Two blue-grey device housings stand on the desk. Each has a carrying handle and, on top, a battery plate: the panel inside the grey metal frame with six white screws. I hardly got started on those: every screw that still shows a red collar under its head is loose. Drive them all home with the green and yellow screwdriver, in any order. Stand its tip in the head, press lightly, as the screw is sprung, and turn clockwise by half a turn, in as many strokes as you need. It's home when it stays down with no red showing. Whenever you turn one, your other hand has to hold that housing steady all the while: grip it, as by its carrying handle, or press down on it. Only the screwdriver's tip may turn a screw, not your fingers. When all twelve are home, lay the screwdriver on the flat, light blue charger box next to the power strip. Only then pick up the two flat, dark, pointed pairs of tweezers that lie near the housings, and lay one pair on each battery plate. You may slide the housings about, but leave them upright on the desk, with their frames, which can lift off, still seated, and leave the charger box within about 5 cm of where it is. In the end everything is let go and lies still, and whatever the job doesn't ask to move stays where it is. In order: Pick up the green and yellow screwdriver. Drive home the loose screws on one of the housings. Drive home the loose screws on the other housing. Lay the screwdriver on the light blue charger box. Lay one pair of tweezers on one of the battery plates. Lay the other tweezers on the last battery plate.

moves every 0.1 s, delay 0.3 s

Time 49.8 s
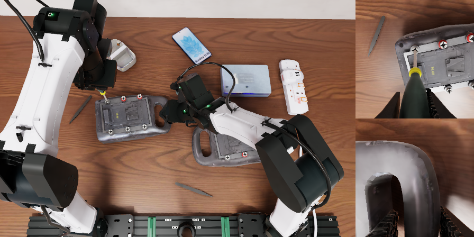C571 R491688321440577521580558514033 L450646323490599506598511485020

L501518499485588505490
L501518498485588505490
L501518498485587505490
L501518498486577505490
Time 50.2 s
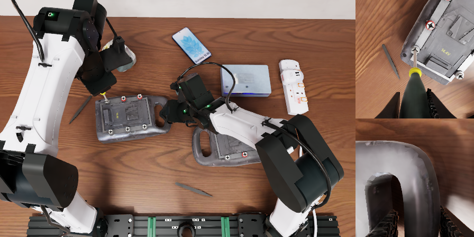C571 R491688321440577521580558514033 L450646323489599506555511417020

L502518498487567504490
L501495499492546503490
L501472501497528502490
L509475503501508499490
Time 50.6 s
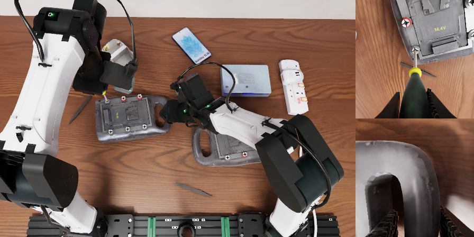C571 R491688321440577521580558514033 L449646323489599507480505402020

L518483504506494497490
L525495502506484496490
L527498500506480496490
L522499499505483496490
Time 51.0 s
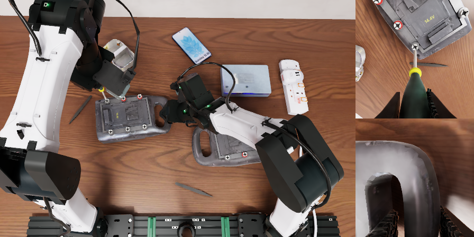C571 R491688321440577521580558514033 L449642324489599506456500410020

L518499497504484496490
L516498497504486496490
L517497497504487496490
L516496496504489496490
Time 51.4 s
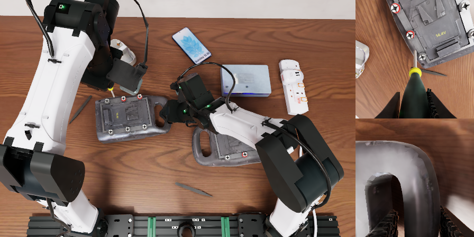C571 R491688321440577521580558514033 L455643325489599508470505405020

L514495496504490497490
L511493496505470495490
L508491496507449492490
L505491497509432490490
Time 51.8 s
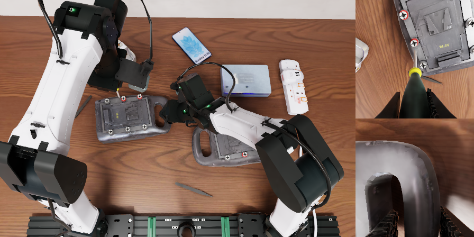C571 R491688321440577521580558514033 L458645325490599509481507402020

L505491497509424490490
L505491497509420489490
L505491497509418489490
L506491497509417489490
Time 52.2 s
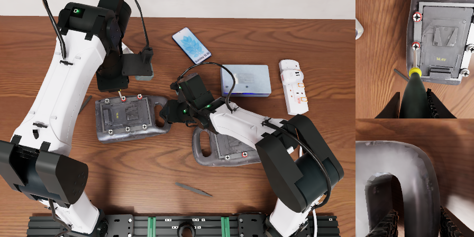C571 R491688321440577521580558514033 L460645325490599509529511405020

L506491498509416489490
L506491498510416489490
L506491499510416489490
L506491499509416489490
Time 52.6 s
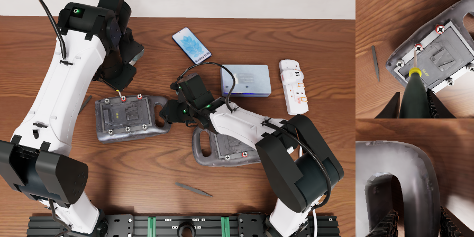C571 R491688321440577521580558514033 L461645325490599508589513456020

L505491498509416489490
L505491500509416489490
L504491500509416489490
L504491500509416489490
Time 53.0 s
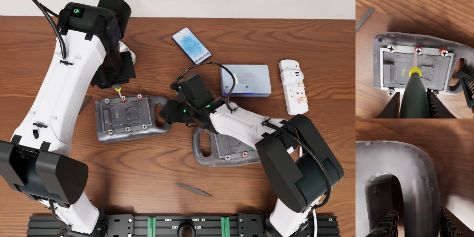C571 R491688321440577521580558514033 L461645326491599508593506536020

L504490500509416490490
L504493499507433492490
L504496500506451494490
L504498500505467496490
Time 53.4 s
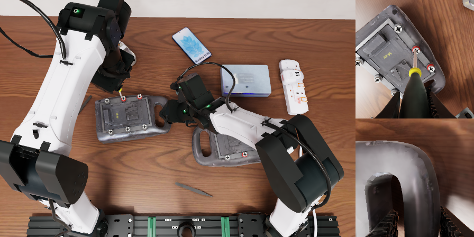C571 R491688321440577521580558514033 L461645326493599508538496593020

L504498499504480497490
L503497497502489498490
L502495497502495499490
L502494497
